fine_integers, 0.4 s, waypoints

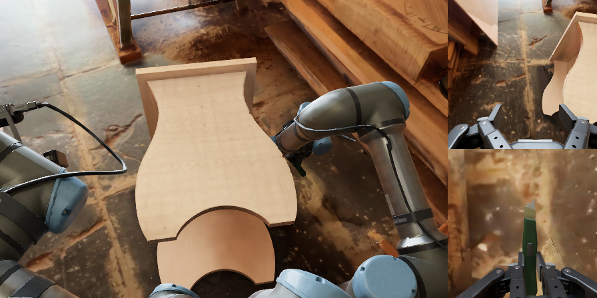R 659 -489 76, 0 0 -100, 5 -100 0, 21. L 379 342 781, 50 -1 -87, 1 -100 1, 87. Camera -165 152 1417, 58 -22 -78, -35 -94 0
65895,-48894,7577,31392,746,27,2072,37858,34158,78144,30291,151,8024,8749

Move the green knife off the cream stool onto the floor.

65898,-48889,3136,31391,756,13,5,37859,34159,78148,30291,151,8025,8752
